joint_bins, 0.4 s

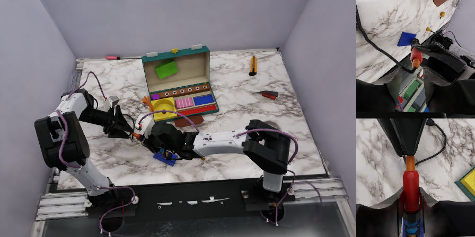R joints 67 108 64 17 5 1, 214 167 95, 41 78 -47, 88 -47 0, 26. L joints 14 102 68 -74 53 13, 246 234 122, -1 -81 -58, 18 -57 80, 39. Camera -127 40 890, 48 -1 -88, -5 -100 -2

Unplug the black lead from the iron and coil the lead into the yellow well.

128 128 128 128 128 128 0 121 126 121 139 128 119 112
